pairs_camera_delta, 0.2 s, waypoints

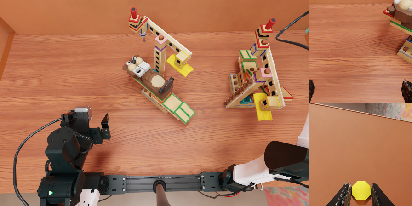R 395 -356 353, 11 -99 7, 99 10 -14, 19. L -209 47 601, 3 -63 78, 100 2 -2, 96. Camera 796, 0 -34 -94

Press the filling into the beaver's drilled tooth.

R: position x=-40 y=-2 z=+11 rotation rx=-1.9 ry=-1.1 rz=-3.2 grip=-19 | L: position x=+0 y=+0 z=+0 rotation rx=+0.0 ry=-0.1 rz=-0.1 grip=+1
